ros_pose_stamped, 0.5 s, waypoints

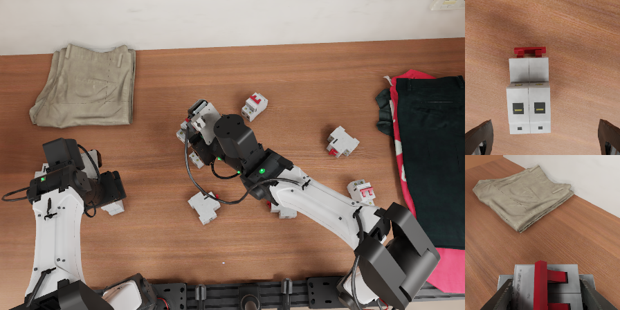R 369 107 217, 66 64 -39, 70 -71 2, 43. L 245 333 109, 20 3 -98, 32 -95 4, 71. Camera 28 24 904, 36 0 -93, -4 -100 -1
right_pose: {position: {x: 0.3690, y: 0.1072, z: 0.2169}, orientation: {x: -0.770, y: -0.322, z: -0.512, w: 0.202}}
right_gripper: {position: 0.0433}
left_pose: {position: {x: 0.2452, y: 0.3333, z: 0.1091}, orientation: {x: 0.981, y: 0.162, z: 0.104, w: 0.002}}
left_gripper: {position: 0.0715}

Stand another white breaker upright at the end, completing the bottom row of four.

right_pose: {position: {x: 0.2743, y: 0.1343, z: 0.1260}, orientation: {x: -0.820, y: -0.312, z: -0.450, w: 0.168}}
right_gripper: {position: 0.0319}
left_pose: {position: {x: 0.2410, y: 0.3405, z: 0.1018}, orientation: {x: 0.982, y: 0.170, z: 0.084, w: -0.012}}
left_gripper: {position: 0.0704}
